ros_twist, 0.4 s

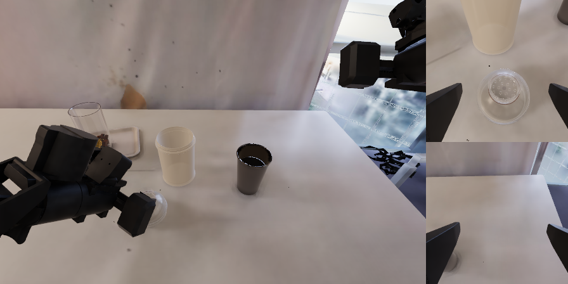R 356 -303 322, 78 1 -62, 0 -100 -3, 86. L 269 139 99, 62 -37 -69, -52 -85 0, 85. Camera -2 -14 461, 78 -2 -63, 0 -100 3

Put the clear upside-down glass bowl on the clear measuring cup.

right_twist: {linear: {x: 0.000, y: 0.000, z: 0.000}, angular: {x: 0.00, y: 0.00, z: 0.00}}
right_gripper: {position: 0.086}
left_twist: {linear: {x: 0.014, y: -0.011, z: -0.024}, angular: {x: 0.00, y: 0.00, z: 0.00}}
left_gripper: {position: 0.073}
